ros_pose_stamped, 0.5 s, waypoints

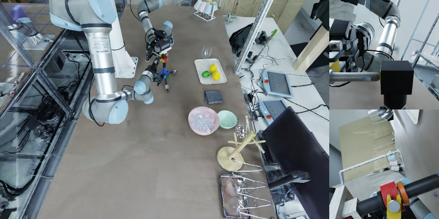R 342 -150 221, 32 95 0, -33 12 -94, 18. L 260 -82 195, -43 -85 -31, -88 32 34, 26. Camera 439 -1150 1009, -3 58 -82, 100 6 0
right_pose: {position: {x: 0.3419, y: -0.1500, z: 0.2207}, orientation: {x: -0.665, y: 0.237, z: 0.009, w: 0.708}}
right_gripper: {position: 0.0183}
left_pose: {position: {x: 0.2596, y: -0.0824, z: 0.1951}, orientation: {x: 0.544, y: -0.601, z: 0.210, w: 0.547}}
left_gripper: {position: 0.0264}

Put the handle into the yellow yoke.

right_pose: {position: {x: 0.3418, y: -0.1500, z: 0.2207}, orientation: {x: -0.666, y: 0.237, z: 0.008, w: 0.708}}
right_gripper: {position: 0.0000}
left_pose: {position: {x: 0.2751, y: -0.0880, z: 0.1884}, orientation: {x: 0.544, y: -0.602, z: 0.209, w: 0.546}}
left_gripper: {position: 0.0005}
